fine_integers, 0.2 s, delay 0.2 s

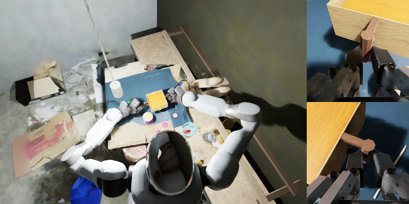R 628 -78 167, 53 38 -76, 63 -77 5, 14. L 574 107 151, 52 -70 -49, -77 -63 8, 14. Camera -86 40 1342, 50 0 -87, -3 -100 -2
62800,-7830,16693,-26106,-9645,-9934,1403,57359,10653,15119,21494,-9585,12050,1400

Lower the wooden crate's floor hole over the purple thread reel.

60420,-4966,16613,-24845,-11433,-9507,0,51920,12402,15438,22695,-8236,12735,0
